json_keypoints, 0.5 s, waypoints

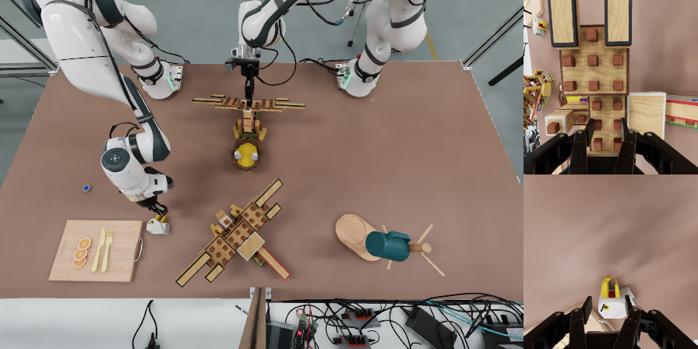R 673 -412 86, 22 -12 -97, 47 88 0, 56. L 200 -39 153, 56 -5 -83, -83 5 -56, 46. Camera 827 28 939, -34 -2 -94, 0 100 -2
{"right": {"points": [646.1, -397.8, 202.6, 654.6, -445.5, 86.5, 690.5, -378.7, 86.4]}, "left": {"points": [132.5, -32.8, 252.4, 172.4, -37.2, 134.6, 226.7, -40.8, 171.5]}}

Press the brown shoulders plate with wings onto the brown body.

{"right": {"points": [646.2, -397.8, 202.4, 654.8, -445.5, 86.2, 690.6, -378.7, 86.2]}, "left": {"points": [141.1, -31.6, 237.2, 196.1, -35.1, 129.8, 217.7, -36.6, 144.0]}}
